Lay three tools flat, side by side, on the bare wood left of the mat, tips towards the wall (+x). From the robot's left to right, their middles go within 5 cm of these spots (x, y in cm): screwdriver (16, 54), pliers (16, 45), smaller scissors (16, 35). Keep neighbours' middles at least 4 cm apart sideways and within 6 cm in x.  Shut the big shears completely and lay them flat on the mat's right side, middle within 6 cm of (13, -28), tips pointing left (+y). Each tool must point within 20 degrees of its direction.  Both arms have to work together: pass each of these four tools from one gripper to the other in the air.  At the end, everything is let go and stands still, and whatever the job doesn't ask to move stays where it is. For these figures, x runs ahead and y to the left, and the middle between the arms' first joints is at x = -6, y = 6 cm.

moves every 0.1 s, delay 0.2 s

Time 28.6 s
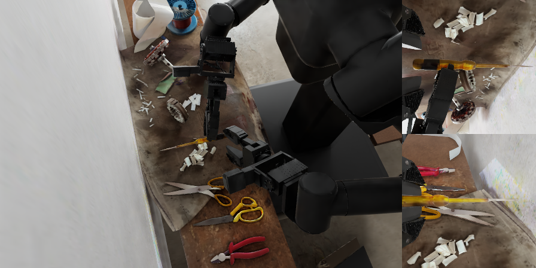C565 R507727351490561422483577562014e559677468 L519724349452561563484423562037e624660300

L496502505500500501463
L500500500500500500471
L500500500500500500483
L500500500500500500483
L500500500500500500483
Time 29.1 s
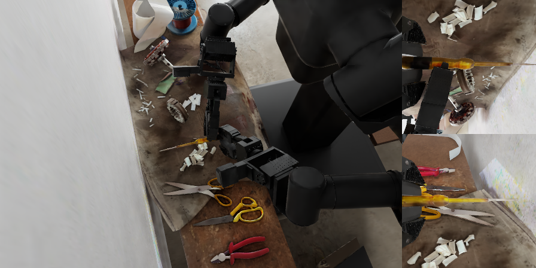C565 R507727350490561422483577562014e559677468 L516727353451561563484423562017e621664302

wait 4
R500500500500500500524
R500500500500500500524
R500500500500500500521
R500500500500500500510
hold
hold
hold
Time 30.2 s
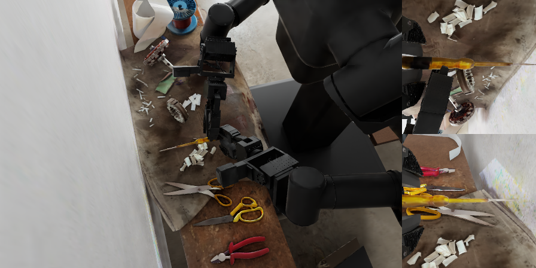C565 R507727350490561422484577562037e559677468 L516727353451561563484423562017e621663302

hold
R500498503 L506495490499500500490
R501496505 L512490480498500499490
R501494510 L520497459491500497490
R501493512 L524506443485500496490
R501490516 L525511434482500495490
R501488518 L525512433482500495490
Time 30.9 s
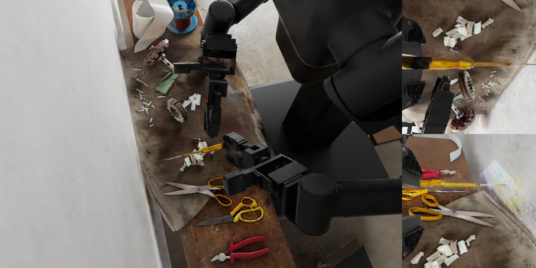C565 R508725352490561421484577562038e560676470 L521726342453566558483429568017e624658298

R501488519 L525513433482500495490
R502488518 L526513434482501495490
R502490516 L526513435482501495490
R501491513 L526514434483500495490
R500494510 L527514434483500495490
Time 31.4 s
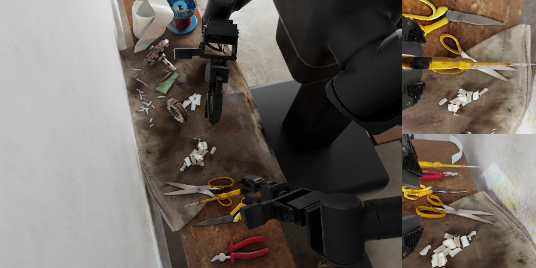C565 R509719360490561421484577562038e561671477 L534732309459585534478455586017e630645291

R500496508 L527514434483500495490
R501498505 L527514436484500495490e504488498
R500500502 L527515435484500495490e503491498
L524521439485500496490
L523528444486500496490
